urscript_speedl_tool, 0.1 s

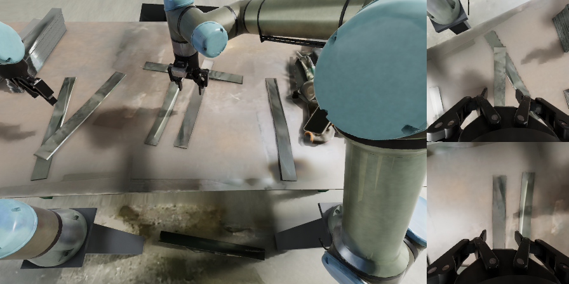R -79 546 544, 0 100 0, -98 0 20, 72. L -557 499 452, 0 100 0, -92 0 39, 73. Camera 655, 1 87 50, 100 -1 0

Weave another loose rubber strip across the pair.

speedl(in_tool([0.024, 0.000, 0.115, 0.00, 0.00, 0.00]), a=5) # right
rq_move(43) # right
speedl(in_tool([-0.055, -0.003, 0.158, 0.01, -0.17, 0.03]), a=5) # left
rq_move(41) # left
